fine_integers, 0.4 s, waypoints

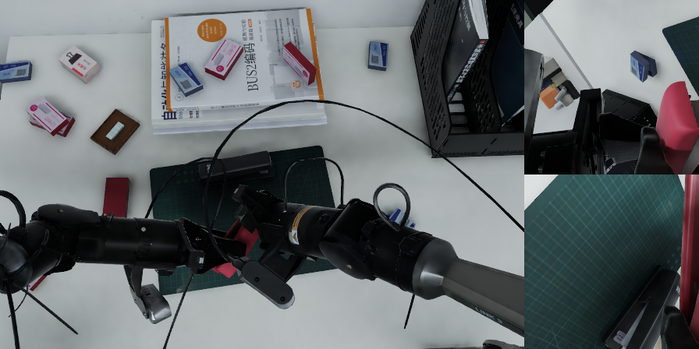R 224 -5 139, 36 50 -79, 42 67 61, 25. L 184 25 146, 3 -89 -46, 50 41 -76, 41. Camera -3 -10 854, 38 -2 -93, -3 -100 0
22353,-533,13929,7907,26663,9017,2549,18402,2511,14565,6201,23815,-14345,4098

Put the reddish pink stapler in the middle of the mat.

22361,-536,13936,7906,26669,9022,1616,18366,2474,14495,6193,23833,-14375,6981
